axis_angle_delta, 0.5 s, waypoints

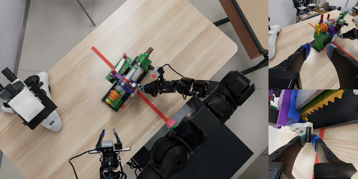R 273 -13 65, 65 61 -45, 17 -70 -69, 11. L 219 237 218, 75 -61 -25, -64 -77 0, 33. Camera 67 239 1402, 17 -16 -97, -69 -72 0

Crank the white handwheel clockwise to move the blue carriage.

right position: -0.1 0.1 -1.0; rotation: -0.95 0.31 0.03 0.4; gripper: 0.4
left position: 0.0 0.0 0.0
